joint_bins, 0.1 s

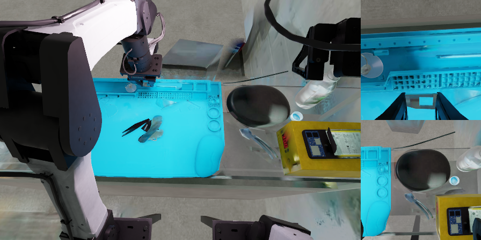R joints -13 77 98 -84 -7 -11, 275 -225 303, 46 1 -89, -1 -100 -2, 98. L joints -9 120 97 -64 0 -7, 405 114 62, 4 0 -100, -4 -100 0, 28. Camera 64 5 550, 41 1 -91, 3 -100 0

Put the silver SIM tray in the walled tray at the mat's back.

128 128 128 128 128 128 255 129 134 134 127 128 128 55
